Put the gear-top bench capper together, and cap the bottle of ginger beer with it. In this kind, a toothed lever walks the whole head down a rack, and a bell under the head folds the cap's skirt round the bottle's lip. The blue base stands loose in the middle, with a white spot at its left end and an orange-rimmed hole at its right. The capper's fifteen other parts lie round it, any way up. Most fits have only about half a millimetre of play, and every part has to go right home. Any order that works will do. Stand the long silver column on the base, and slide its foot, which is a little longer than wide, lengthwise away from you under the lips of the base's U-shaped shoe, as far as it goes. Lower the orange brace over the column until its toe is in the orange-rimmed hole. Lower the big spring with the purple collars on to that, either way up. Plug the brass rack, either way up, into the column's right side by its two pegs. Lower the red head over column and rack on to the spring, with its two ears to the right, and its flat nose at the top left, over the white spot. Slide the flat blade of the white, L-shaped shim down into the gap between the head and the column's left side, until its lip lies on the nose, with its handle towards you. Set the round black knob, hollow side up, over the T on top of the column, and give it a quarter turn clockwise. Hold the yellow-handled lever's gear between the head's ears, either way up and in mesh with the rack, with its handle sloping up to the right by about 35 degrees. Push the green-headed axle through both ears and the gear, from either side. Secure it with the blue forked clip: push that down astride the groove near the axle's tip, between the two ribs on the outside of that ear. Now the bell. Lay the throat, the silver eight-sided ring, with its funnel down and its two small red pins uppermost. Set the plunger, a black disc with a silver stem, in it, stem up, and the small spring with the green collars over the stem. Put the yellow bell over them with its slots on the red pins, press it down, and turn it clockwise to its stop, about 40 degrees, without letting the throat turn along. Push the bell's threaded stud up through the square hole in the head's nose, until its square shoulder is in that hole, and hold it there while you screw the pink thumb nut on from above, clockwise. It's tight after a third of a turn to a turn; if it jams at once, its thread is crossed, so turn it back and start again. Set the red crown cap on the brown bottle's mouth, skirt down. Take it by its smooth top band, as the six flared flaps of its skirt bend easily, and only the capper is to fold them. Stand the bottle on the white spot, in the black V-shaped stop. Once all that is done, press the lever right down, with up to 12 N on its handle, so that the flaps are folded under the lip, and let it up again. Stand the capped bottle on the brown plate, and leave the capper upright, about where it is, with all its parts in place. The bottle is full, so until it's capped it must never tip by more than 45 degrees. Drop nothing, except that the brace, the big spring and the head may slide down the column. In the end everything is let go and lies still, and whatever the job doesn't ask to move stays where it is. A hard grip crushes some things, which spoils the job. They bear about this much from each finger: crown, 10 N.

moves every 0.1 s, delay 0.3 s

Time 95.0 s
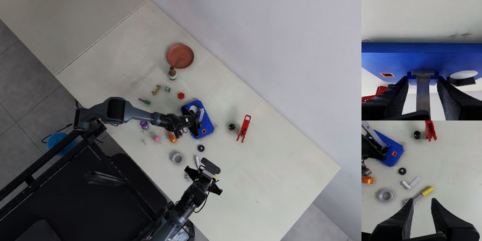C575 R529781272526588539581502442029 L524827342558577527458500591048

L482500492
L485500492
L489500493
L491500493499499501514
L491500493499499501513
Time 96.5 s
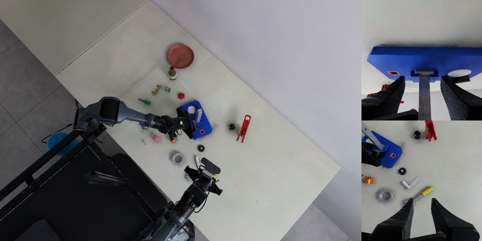C575 R529781272526588539581502442029 L517824338559577526459500591060

L498501500
L498502501
L499502500
L499502500
hold
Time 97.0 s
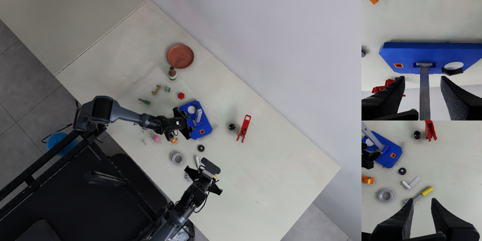C575 R529781272526588539581502442029 L514819337559576526459501591060

hold
L490496491499495498500
L479491483498491497500
L472489476497487495500
L470489474497486494500
L480492483498490495500
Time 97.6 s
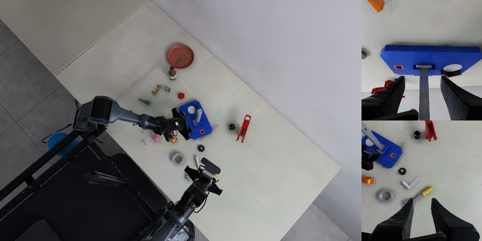C575 R529781272526588539581502442029 L512819335558577527456501590060

L479496483498490495500
L476498480498489495500
L479498484499489495500
L478501481498489495500
L478504482498489495500
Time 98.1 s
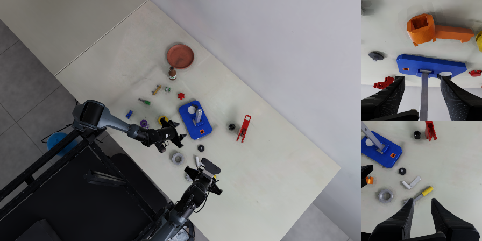C575 R529781272526588539581502442029 L501816325557575534443507582060

L478505483498489495500
L481506485499491495500
L486506488499492496500
L489506491499494497500
L491507494500495498500
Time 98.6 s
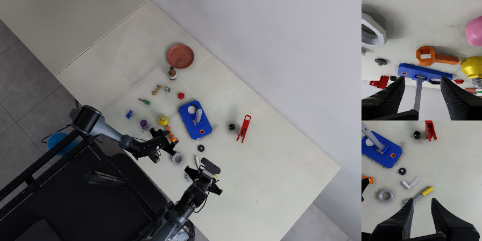C575 R529781272526588539581502442029 L491818317555573540432512572060

L491507496500495498500
L492507497500496499500
L493507497500496499500
L494507497501497499500
L493508497500496499500
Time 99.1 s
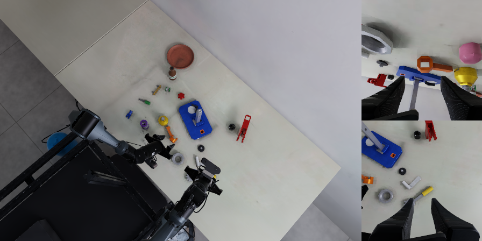C575 R529781272526588539581502442029 L486819313555571543427516566060

L495507498500497500500
L497505500
L498504502
L499503502
L499503502
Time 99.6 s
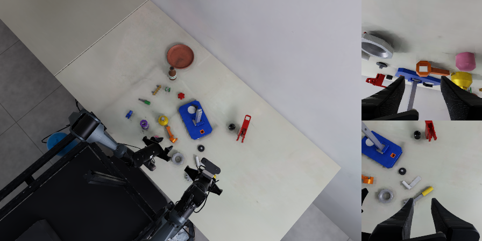C575 R529781272526588539581502442029 L484821311555571544425517564060

L499503502
L499503501
L499502501
hold
hold
hold
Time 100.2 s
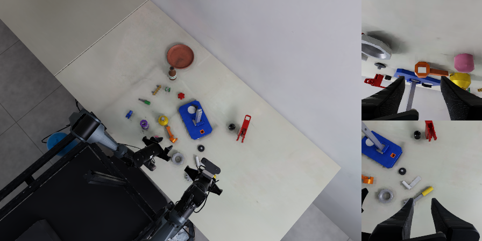C575 R529781272526588539581502442029 L484821311554571545425517563060

L506505504501499500491
L511510508502498500491
L511508507
L515505507500498499500
L516504506500498499500
L516504506
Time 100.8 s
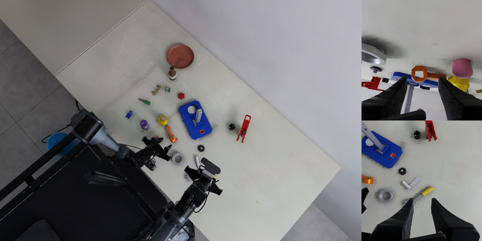C575 R529781272526588539581502442029 L484825312552571547423514563052

L513502503
L512501502
L512501502
L512502501
L513502501
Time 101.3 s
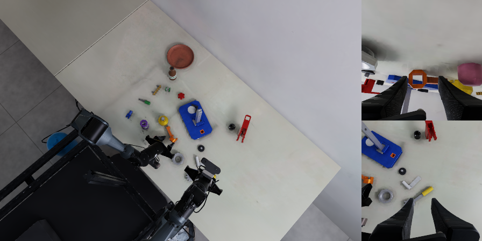C575 R529781272526588539581502442029 L486828315550571550421513560052

L513502501
L513502501
L511500499
L510498498
L509497497
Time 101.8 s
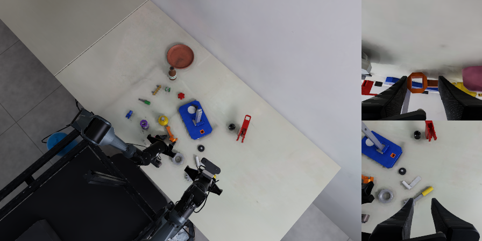C575 R529781272526588539581502442029 L488830317549571550421512560052

L508497497
L508497497
L508497497
L507498498
L504499498
L502499499
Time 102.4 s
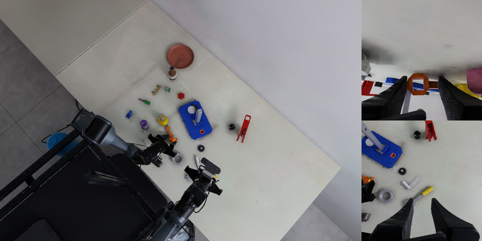C575 R529781272526588539581502442029 L489830317550571550421513561052

hold
hold
L500500500500499500460
L500500500500499500460
L499500500500499500464
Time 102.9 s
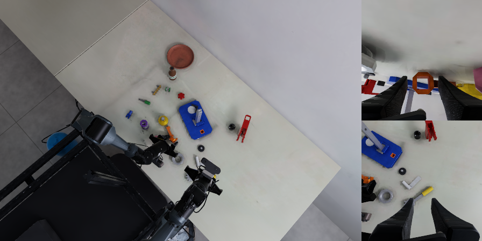C575 R529781272526588539581502442029 L491830317551571549422515561052

L499500501500499500469
L499500501500499500469
L499500501500499500469
L499496501
L499491501
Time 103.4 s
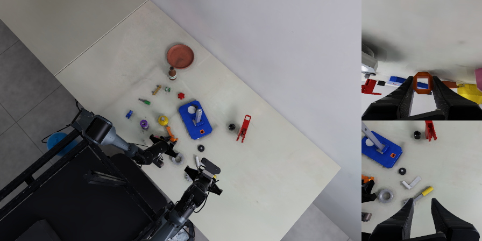C575 R529781272526588539581502442029 L491830316551571549422515561032

L499478501
L499465501
L500470501
L501481502
L500492502
L500495502
L500494502
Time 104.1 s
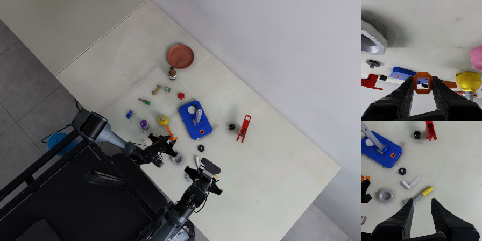C575 R529781272526588539581502442029 L491823316551571548422515560032

L500494502
L500495501
L500497501
hold
hold
hold
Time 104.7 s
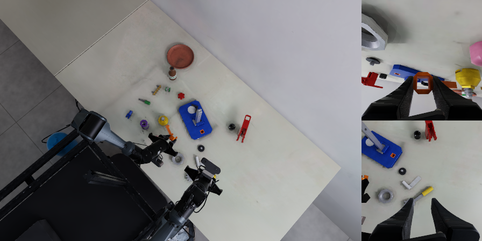C575 R529781272526588539581502442029 L491821316551571549422515560032

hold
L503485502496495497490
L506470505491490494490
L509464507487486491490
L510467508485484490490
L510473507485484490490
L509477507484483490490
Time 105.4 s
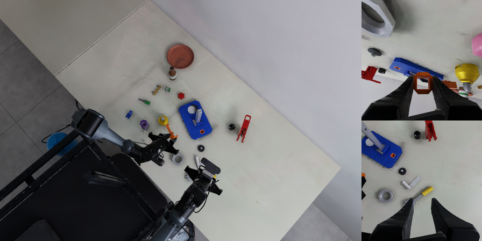C575 R529781272526588539581502442029 L492815317551571548418522554032

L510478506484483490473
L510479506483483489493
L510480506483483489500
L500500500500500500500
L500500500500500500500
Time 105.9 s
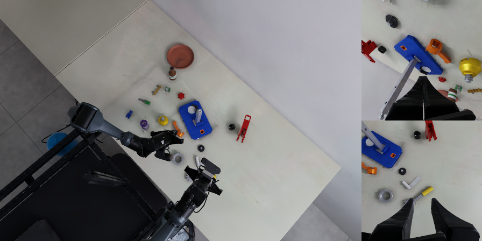C575 R529781272526588539581502442029 L496804321550574545413542528000

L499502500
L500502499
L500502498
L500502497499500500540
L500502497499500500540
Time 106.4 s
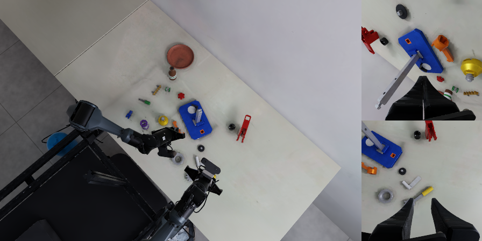C575 R529781272526588539581502442029 L497800323550575544414547518000

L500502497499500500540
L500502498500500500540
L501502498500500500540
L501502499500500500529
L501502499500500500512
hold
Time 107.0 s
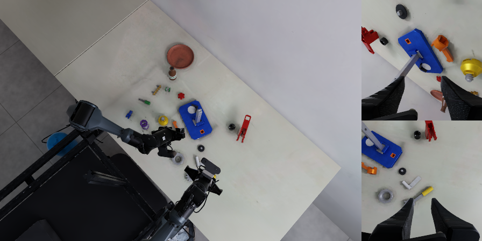C575 R529781272526588539581502442029 L497800323550575544413547518069

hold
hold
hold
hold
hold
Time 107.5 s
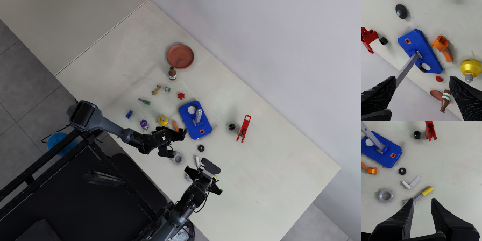C575 R529781272526588539581502442029 L497801323549575544413547517089

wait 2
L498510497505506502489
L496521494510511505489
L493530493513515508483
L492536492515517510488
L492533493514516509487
